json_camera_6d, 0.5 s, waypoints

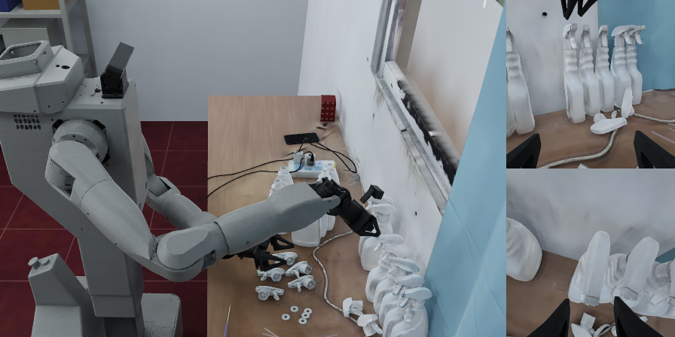R 346 179 1731, 70 53 49, 30 39 -87, 36. L 104 263 1859, 93 7 -36, -33 57 -75, 75. Base. Camera 1404, 0 -83 -56
{"right": {"position": [0.346, 0.179, 1.731], "rotation": [0.650, -0.751, -0.115, 0.304, 0.395, -0.867], "gripper": 0.036}, "left": {"position": [0.104, 0.263, 1.859], "rotation": [-0.156, -0.817, -0.555, -0.335, 0.573, -0.748], "gripper": 0.075}, "base": [0.000, 0.000, 0.000]}

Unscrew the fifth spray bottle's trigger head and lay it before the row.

{"right": {"position": [0.394, 0.185, 1.735], "rotation": [0.795, -0.544, -0.269, 0.098, 0.552, -0.828], "gripper": 0.036}, "left": {"position": [0.101, 0.265, 1.855], "rotation": [-0.163, -0.815, -0.556, -0.341, 0.575, -0.744], "gripper": 0.076}, "base": [0.000, 0.000, 0.000]}
